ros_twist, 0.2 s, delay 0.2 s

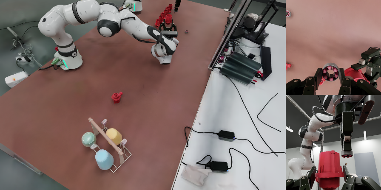R 537 37 261, -32 79 52, 93 37 2, 59. L 558 113 330, -2 -1 -100, 33 -95 0, 35. Camera 853 -1126 859, -22 56 -80, 89 44 6

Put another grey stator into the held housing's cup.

right_twist: {linear: {x: 0.000, y: 0.000, z: -0.002}, angular: {x: 0.00, y: 0.00, z: 0.00}}
right_gripper: {position: 0.019}
left_twist: {linear: {x: -0.033, y: -0.070, z: -0.004}, angular: {x: -0.01, y: -0.01, z: 0.01}}
left_gripper: {position: 0.000}
